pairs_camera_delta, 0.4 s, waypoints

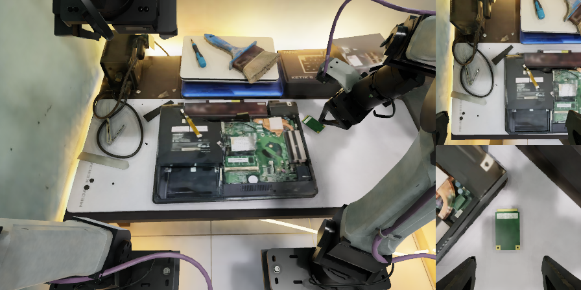R 250 -71 634, -30 24 92, 71 -58 39, 52. L -120 -157 398, -3 9 100, 100 -2 3, 90. Camera 563, 1 -54 -84

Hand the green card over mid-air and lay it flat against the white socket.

R: position x=-9 y=+9 z=+28 rotation rx=-0.2 ry=-0.6 rz=-0.2 grip=-1 | L: position x=+0 y=+0 z=+0
